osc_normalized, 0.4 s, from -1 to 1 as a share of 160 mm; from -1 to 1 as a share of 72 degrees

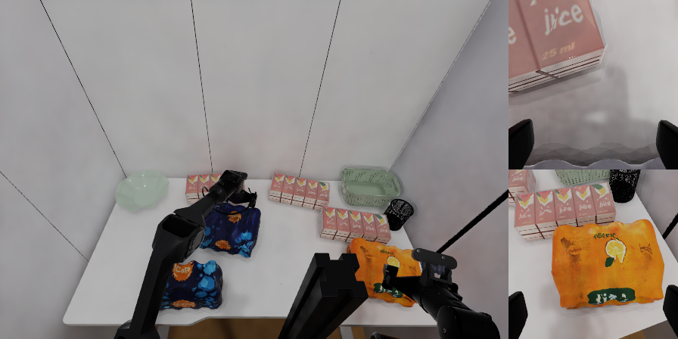R 136 -346 273, 68 -19 -70, -28 -96 -2, 99. L 504 83 70, 35 -9 -93, -21 -98 1, 91. Camera -115 51 891, 70 -2 -72, 0 -100 3

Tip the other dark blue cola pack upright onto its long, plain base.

[0.000, 0.000, 0.000, 0.000, 0.000, 0.000, -0.99, -0.267, 0.048, 0.019, 0.003, 0.021, -0.033, -0.80]
